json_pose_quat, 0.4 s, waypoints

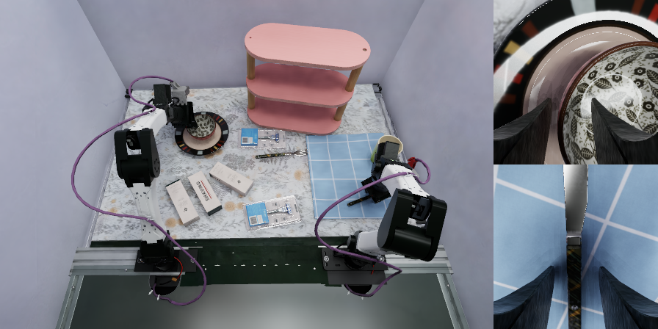R 215 -407 22, 14 -39 -91, -94 -35 0, 35. L 532 263 41, 58 -37 -73, -26 -93 26, 31. Camera -185 18 943, 50 2 -87, 0 -100 -2
{"right": {"position": [0.215, -0.407, 0.022], "rotation": [0.122, 0.802, -0.558, 0.172], "gripper": 0.035}, "left": {"position": [0.532, 0.263, 0.041], "rotation": [0.169, 0.927, -0.079, 0.326], "gripper": 0.031}}

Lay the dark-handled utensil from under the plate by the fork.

{"right": {"position": [0.216, -0.406, 0.022], "rotation": [0.122, 0.804, -0.557, 0.172], "gripper": 0.000}, "left": {"position": [0.522, 0.269, 0.078], "rotation": [0.166, 0.931, -0.076, 0.318], "gripper": 0.032}}
